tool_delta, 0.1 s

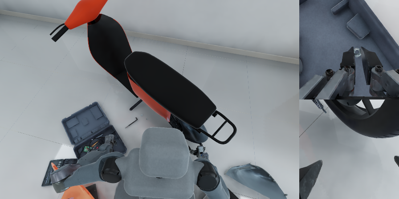R 404 1419 376, -14 59 80, 98 -1 18, 101. L -333 1450 426, -1 86 51, 100 0 2, 10. Camera 1515, 0 86 52, 100 0 0

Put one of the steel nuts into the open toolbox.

L490496513500500500490
